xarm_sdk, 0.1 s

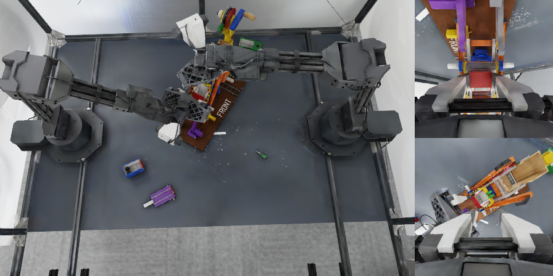R 94 -3 266, 37 12 -92, 44 -89 7, 39. L 83 26 124, 54 -33 -77, 53 85 0, 40. Camera -319 -13 968, 30 1 -95, -2 -100 -1
right.set_servo_cartesian([94.2, -3.4, 265.9, 176.0, -22.4, 27.9])
right.set_gripper_position(535)
left.set_servo_cartesian([82.6, 26.4, 124.3, 179.7, 39.4, 148.1])
left.set_gripper_position(547)

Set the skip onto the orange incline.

right.set_servo_cartesian([100.7, 0.7, 267.1, 177.0, -22.3, 16.5])
right.set_gripper_position(546)
left.set_servo_cartesian([82.6, 26.5, 124.3, 179.6, 39.3, 148.1])
left.set_gripper_position(0)
